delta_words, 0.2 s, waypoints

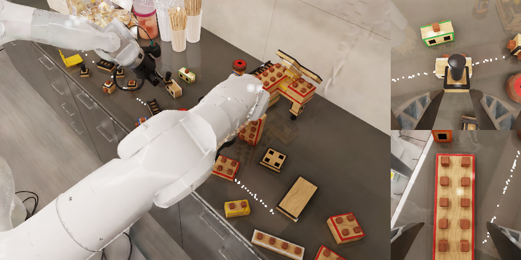R 44 745 519, -24 97 10, 41 0 91, 74. L -118 728 799, 41 86 31, 54 4 -84, 30. Camera 807, 0 78 63, 100 0 0

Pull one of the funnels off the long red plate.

R right 0 open 1 L left 4 up 1 away 30 tipaway 2 ccw 7 tipright 1 close 30
